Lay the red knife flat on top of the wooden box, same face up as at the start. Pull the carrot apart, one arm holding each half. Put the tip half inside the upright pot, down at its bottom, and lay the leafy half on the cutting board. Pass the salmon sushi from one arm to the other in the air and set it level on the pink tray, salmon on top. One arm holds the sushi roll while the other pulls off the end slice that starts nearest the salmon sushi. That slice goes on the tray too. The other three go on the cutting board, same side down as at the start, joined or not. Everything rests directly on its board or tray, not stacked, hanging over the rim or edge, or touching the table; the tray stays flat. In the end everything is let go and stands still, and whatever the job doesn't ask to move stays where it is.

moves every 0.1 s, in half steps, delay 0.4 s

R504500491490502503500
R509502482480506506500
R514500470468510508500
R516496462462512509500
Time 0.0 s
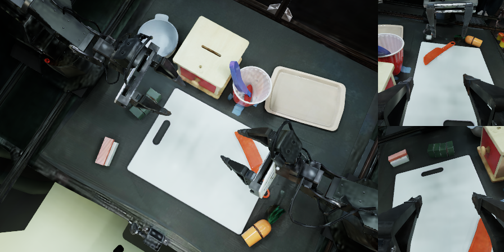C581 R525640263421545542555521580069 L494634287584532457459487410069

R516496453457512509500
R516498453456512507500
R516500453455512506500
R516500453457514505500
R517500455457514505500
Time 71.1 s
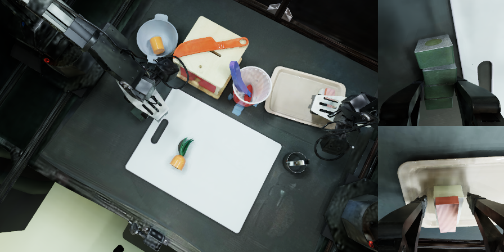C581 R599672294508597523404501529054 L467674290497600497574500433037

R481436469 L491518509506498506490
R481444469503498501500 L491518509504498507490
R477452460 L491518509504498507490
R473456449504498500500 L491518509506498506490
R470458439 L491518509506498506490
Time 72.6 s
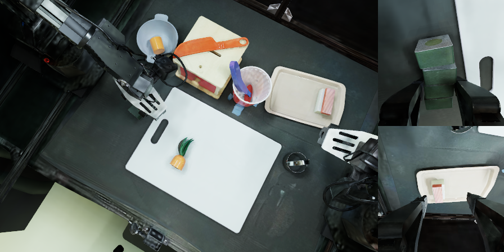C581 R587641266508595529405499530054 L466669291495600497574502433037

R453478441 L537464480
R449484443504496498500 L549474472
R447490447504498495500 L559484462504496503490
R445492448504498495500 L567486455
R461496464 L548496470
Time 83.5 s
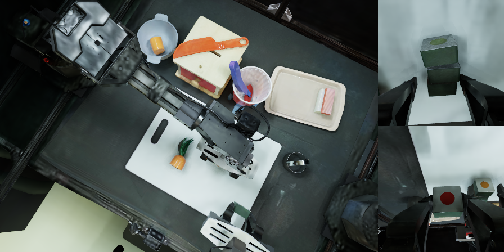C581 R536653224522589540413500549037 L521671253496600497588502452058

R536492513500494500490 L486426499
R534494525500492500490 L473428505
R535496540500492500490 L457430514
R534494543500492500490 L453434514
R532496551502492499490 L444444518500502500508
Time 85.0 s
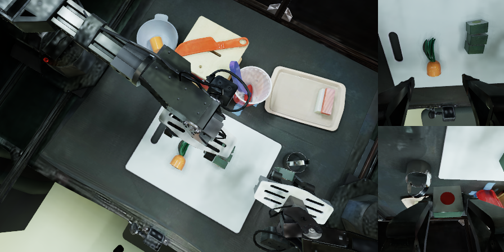C581 R559649250515589543406499535037 L501641264498600496588500452066

R520504555501492497490 L485500492
R521504561501488497490 L486500491
R527504576499490498490 L486500491
R521506557499494498490 L485500492
R519506558499494498490 L485500492
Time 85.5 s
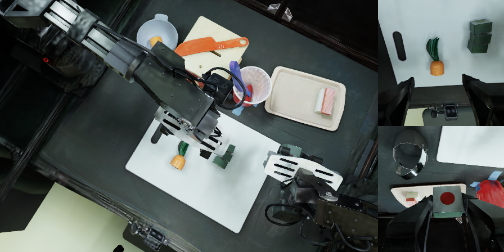C581 R564650262512589544404499528037 L500641265498600496588500452066

R519510562499490498490 L485500492
R527512576501490497490 L486500491
R518510556499494498490 L486500491
R516512555499492498490 L490500494
R514514565499490498490 L491500496
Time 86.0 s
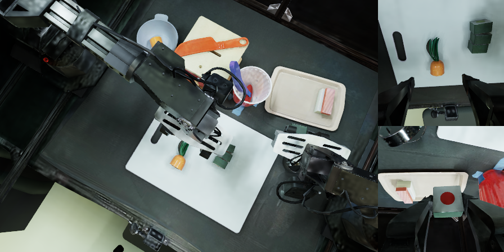C581 R569650277509589544402499521037 L500642265498600496588500452066

R520514580500490500490 L491498496
R512508561500494500490 L494498497
R510514558500494500490 L495498496
R507520564500490500490 L496500497
R513524568500492500490
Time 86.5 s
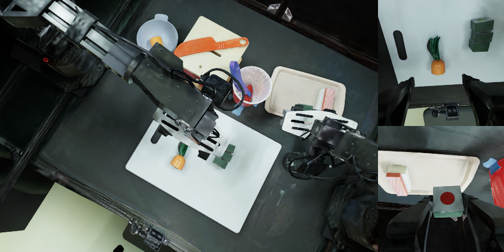C581 R575653291507589545401500515037 L499641264497600496587500452066

R514538561501494502490
R508552553501494502490
R500568534
R499576519
R497572504
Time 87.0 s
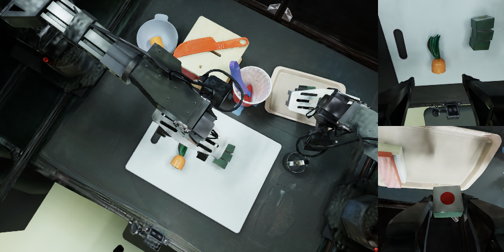C581 R579657302504589545400500510037 L499641264498600496587500451066

R500560500
R501542497
R502530499
R503520496
R504518495
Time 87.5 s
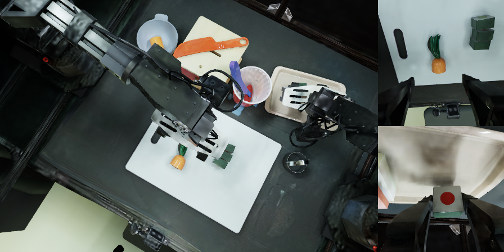C581 R578670307502589546400498508037 L498641263497600496587500451066

R503518494496500497519
R505518493496500497519
R505518493496500497516
R503510496
R503510496
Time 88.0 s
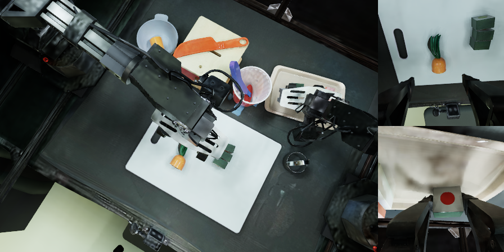C581 R578672308502588547400498507038 L498641263497600496587500451066

R503510496
R503508496
R502496490
R501482484
R499454473499498498508
R495436464499498498508
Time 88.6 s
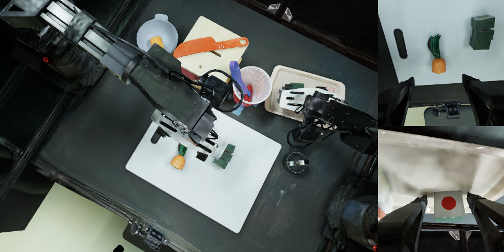C581 R578673307502589546400499507054 L498641263497600496587500451066

R490442464
R491448466500498500506
R494456472500498500506
R493460474
R493468479
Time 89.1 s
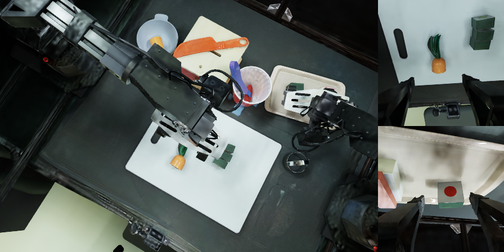C581 R579665303503589546400500508062 L498641263497600496587500451066

R494474480
R493482486
R492484489
R492484489
R492484489
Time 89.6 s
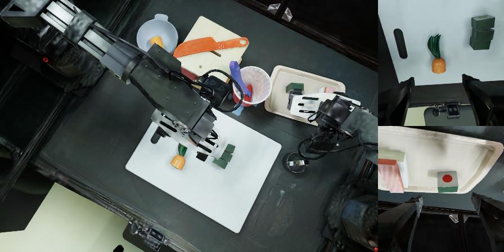C581 R579656298503589546400499509067 L498641263497600496587500451066

R491482491
R491484491
R490490494
R490492498
R489494501
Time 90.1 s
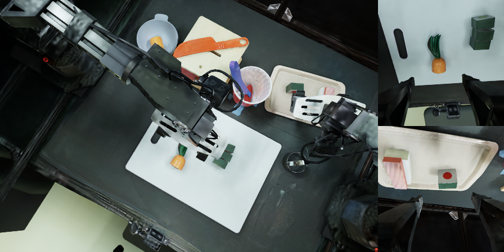C581 R579653296503589546400499509067 L498641263497600496587500451066

R491494500
R491494500
R489494501
R489496501
R489496501
R489496501
R491496500
R491496500
R489496501
R489496501
R489496501
R491496500
R489496501
R489496501
R489496501
R491496500
R489496501
R489496501
R489496501
R489496501
R489496501
R489496501
R489496501
R489496501
R489496501
R489496501
R496498500
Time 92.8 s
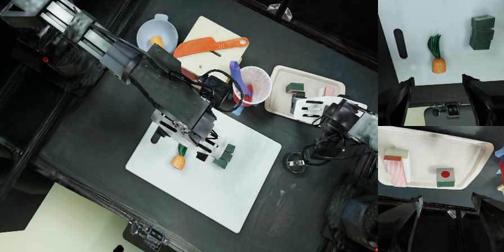C581 R578652295503589546400500507067 L498641263497600496587500451066

done
